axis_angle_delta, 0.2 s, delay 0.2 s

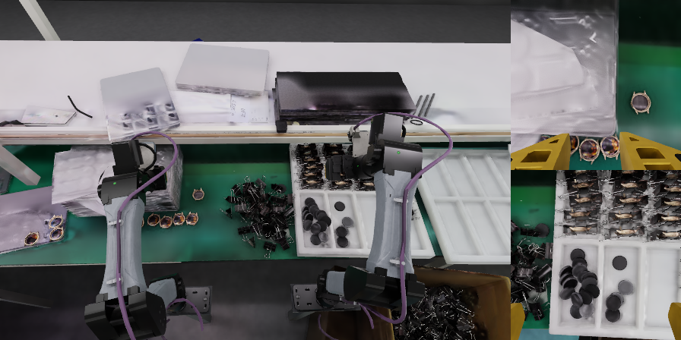R 277 -273 303, 45 1 -89, 1 -100 -1, 93. L 306 286 242, 61 8 -79, 11 -99 -1, 28. Camera -115 14 920, 54 -4 -84, -3 -100 2

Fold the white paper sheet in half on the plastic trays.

left position: 3.5 1.6 -1.0; rotation: 0.12 -0.87 0.48 15.0; gripper: 2.7
